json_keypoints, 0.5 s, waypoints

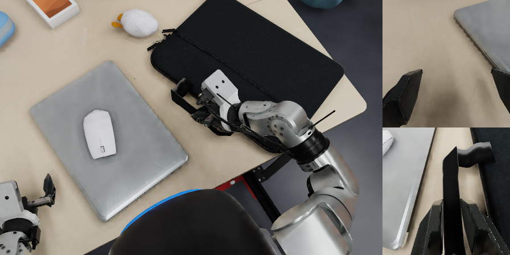R 306 -155 44, 63 43 -64, 35 -90 -26, 19. L 333 221 48, 86 -19 -48, -24 -97 -3, 80. Camera 50 1 695, 33 -18 -93, -48 -88 0
{"right": {"points": [229.9, -207.3, 120.6, 299.2, -137.7, 49.0, 312.9, -172.8, 38.8]}, "left": {"points": [229.8, 244.5, 105.5, 320.9, 172.8, 46.7, 344.6, 269.7, 50.0]}}

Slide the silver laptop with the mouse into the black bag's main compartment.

{"right": {"points": [230.7, -207.3, 122.4, 304.0, -145.4, 49.6, 311.1, -163.4, 44.4]}, "left": {"points": [229.9, 244.4, 105.5, 321.1, 172.8, 46.7, 344.7, 269.7, 50.0]}}
